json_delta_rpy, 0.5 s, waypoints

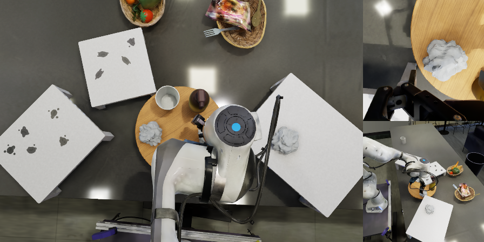R 451 -64 146, -2 -1 -100, 53 85 -2, 88. Camera 425 20 899, 8 2 -100, 8 -100 -1

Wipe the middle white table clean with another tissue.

{"arm": {"position": {"x": -1.2, "y": 1.7, "z": -0.6}, "rotation": {"roll": 0.8, "pitch": -1.1, "yaw": -1.1}}}
